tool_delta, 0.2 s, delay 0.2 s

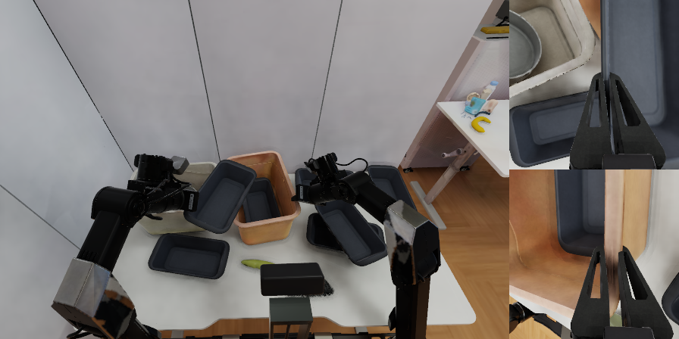R 115 641 472, -52 76 38, 85 50 16, 12. L -182 528 404, 33 72 60, 93 -14 -34, 7. Camera 815, -2 72 69, 100 3 0

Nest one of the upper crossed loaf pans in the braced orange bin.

R500500500500500500488 L531541548512504488493
